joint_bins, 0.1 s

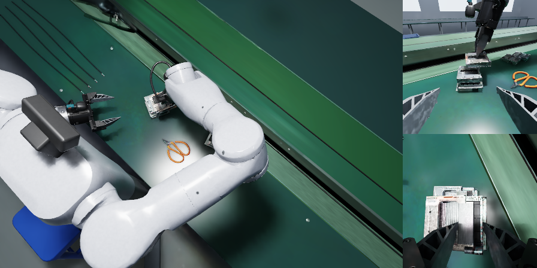R joints 2 -74 -30 -92 106 41 -3, 352 91 98, -3 34 -94, 91 -38 -16, 32. L joints 54 -1 42 -127 -17 -43 52, 185 203 115, 85 -40 -34, -42 -91 0, 82. Camera 129 -281 1017, 21 20 -96, 68 -73 0

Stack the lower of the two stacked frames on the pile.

124 125 129 130 130 126 125 0 128 128 128 128 128 128 128 255
